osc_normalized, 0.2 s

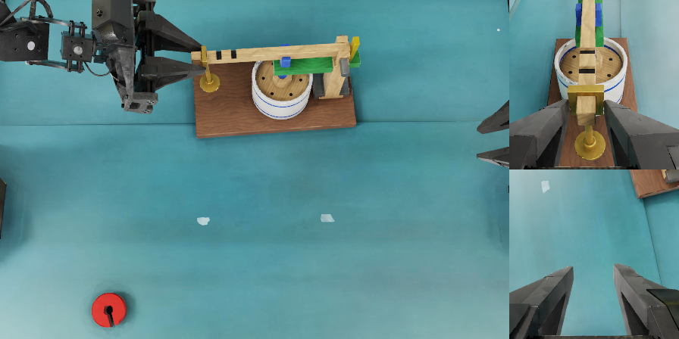R 54 -271 210, 10 60 -79, 99 -17 0, 25. L 192 82 145, 6 -92 -38, -100 -7 1, 24. Camera -157 4 837, 27 0 -96, 0 -100 0

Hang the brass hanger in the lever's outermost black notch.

[0.000, 0.000, 0.000, 0.000, 0.000, 0.000, 0.21, -0.001, 0.001, 0.000, 0.000, 0.001, -0.003, 1.00]
